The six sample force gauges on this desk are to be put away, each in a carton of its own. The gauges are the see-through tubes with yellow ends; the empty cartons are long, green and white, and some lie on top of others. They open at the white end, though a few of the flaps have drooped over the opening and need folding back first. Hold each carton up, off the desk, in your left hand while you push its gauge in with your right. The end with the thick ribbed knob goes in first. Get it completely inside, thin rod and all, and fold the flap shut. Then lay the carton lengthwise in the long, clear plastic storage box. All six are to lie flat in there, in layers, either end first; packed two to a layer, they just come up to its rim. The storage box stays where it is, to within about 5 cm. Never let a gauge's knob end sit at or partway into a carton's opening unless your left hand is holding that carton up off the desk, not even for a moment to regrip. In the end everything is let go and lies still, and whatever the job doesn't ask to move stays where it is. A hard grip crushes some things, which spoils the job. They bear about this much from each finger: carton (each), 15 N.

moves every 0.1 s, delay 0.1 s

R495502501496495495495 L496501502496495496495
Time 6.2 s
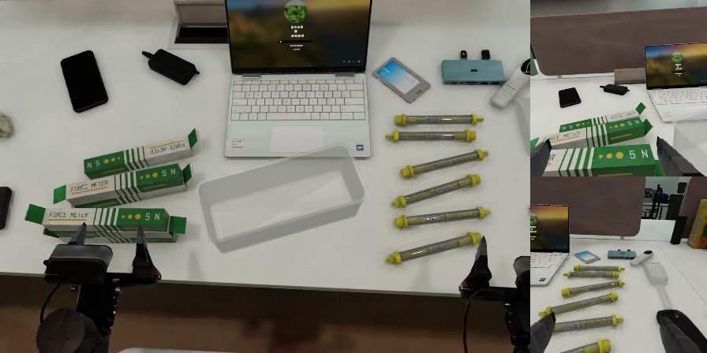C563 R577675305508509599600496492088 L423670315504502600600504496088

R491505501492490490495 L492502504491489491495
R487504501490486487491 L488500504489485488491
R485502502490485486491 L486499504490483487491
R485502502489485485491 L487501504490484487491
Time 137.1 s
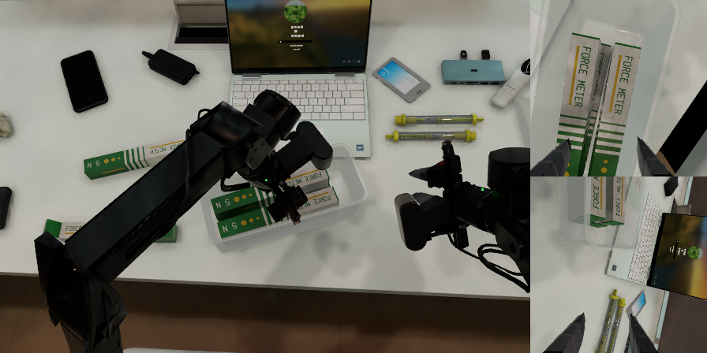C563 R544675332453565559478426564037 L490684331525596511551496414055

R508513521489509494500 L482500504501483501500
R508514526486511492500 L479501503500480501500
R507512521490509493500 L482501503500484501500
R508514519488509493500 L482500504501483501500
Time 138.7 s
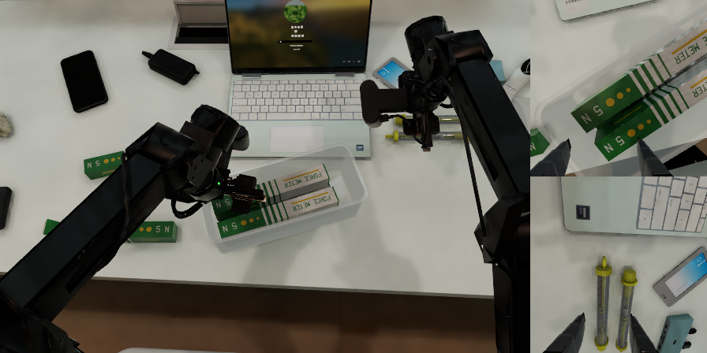C563 R550693371499598518498482598037 L464684330511597521597494478055

R506499492497502498500 L476502501499480502500
R504496498 L471502500499476502500
R504496499 L470502499499475503500
R503495499 L470502499499475502500
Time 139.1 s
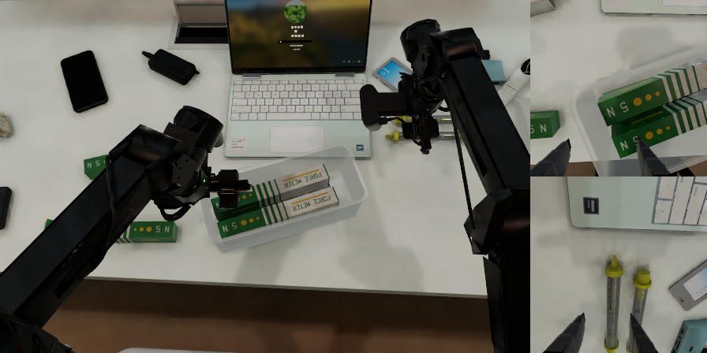C563 R551693370500599515499485599037 L457684329507597522600493499055

R503496499 L470501499499475502500
R502498498 L470501499499475502500
L470502498499475503500
L470502498498475503500
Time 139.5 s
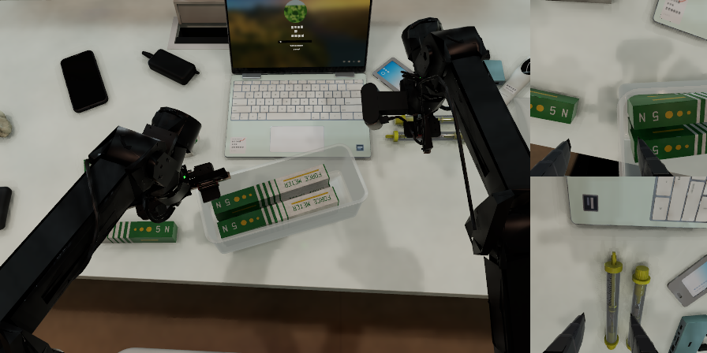C563 R552692370500599516499484599037 L448684329501598521596493528055

L470502498498475503500
L470502498498476502500
L469502498499476503500
L469501497498475503500
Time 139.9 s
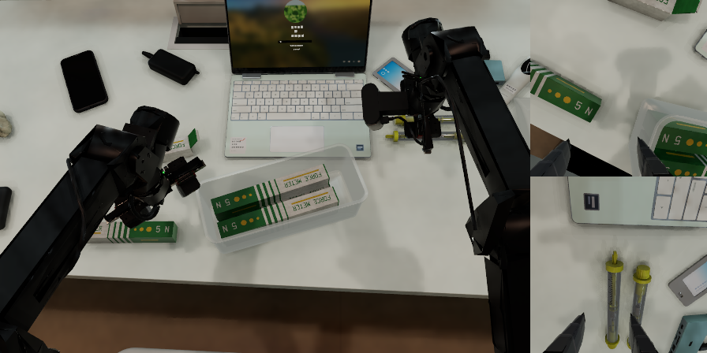C563 R552692369501599516499484599037 L438685328494598518582495557055

L470501497498475503500
L469502497498475503500
L469502497498476503500
L467504497498476503500
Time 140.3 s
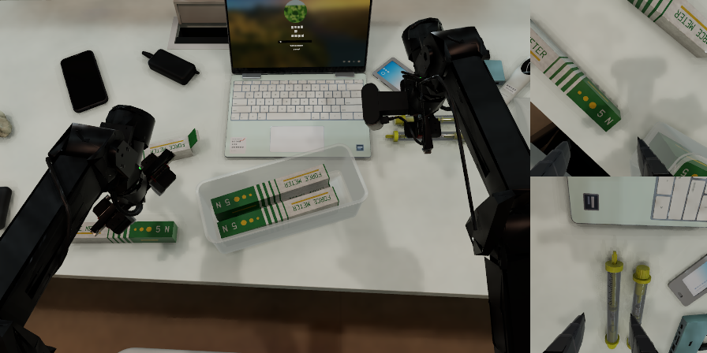C563 R552692370501599516499484599037 L429685327490599514564496577055

L466505497498476503500
L463506497498476503500
L461508495497476503500
L461510495497478503500
